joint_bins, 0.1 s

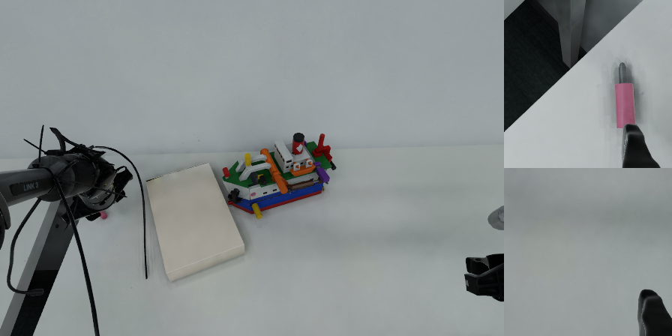R joints 6 51 -28 -2 34 2, 231 -275 173, 61 4 -79, 7 -100 0, 21. L joints 1 116 -71 39 31 -79, 441 366 55, 37 35 -86, 73 -68 4, 30. Camera 37 36 585, 68 1 -73, -1 -100 -3

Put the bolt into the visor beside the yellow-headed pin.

128 128 128 128 128 128 53 128 128 128 128 128 128 81
